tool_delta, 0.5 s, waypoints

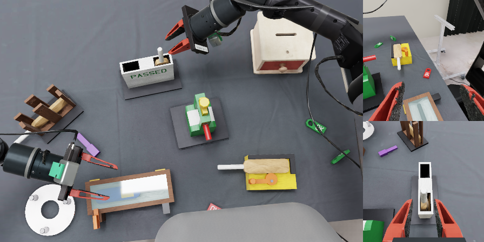R -24 697 345, -70 70 -14, -20 0 98, 32. L -154 669 21, 93 27 -24, -24 -1 -97, 56. Camera 921, 0 98 22, 100 0 0

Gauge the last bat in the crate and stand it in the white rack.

R500500500500500500501 L388451456552474491499
